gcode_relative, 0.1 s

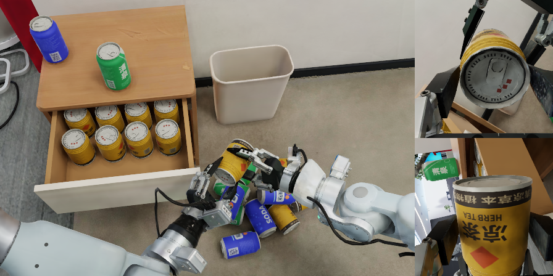R 455 -123 443, 62 74 -26, -24 -13 -96, 65. L 428 -107 448, 74 -67 -9, -52 -48 -70, 66. Camera 86 1 1193, 50 -9 -86, -17 -98 0

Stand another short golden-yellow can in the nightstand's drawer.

T1 G91 G1 X-0.3 Y-1.8 Z1.2 A0.0 B0.0 C0.0 S101.4
T2 G91 G1 X-1.0 Y1.1 Z-0.3 A0.0 B0.0 C0.0 S25.2
